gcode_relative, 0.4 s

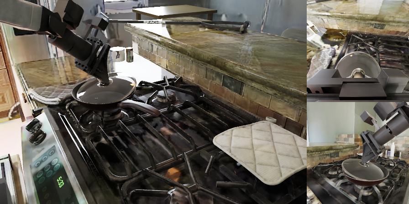R 380 213 142, 76 13 -63, 17 -98 1, 37. Camera 136 -523 445, 45 77 -45, 86 -50 0

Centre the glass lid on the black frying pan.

G91 G1 X-1.4 Y0.5 Z13.9 A-1.0 B6.0 C0.1 S0.0
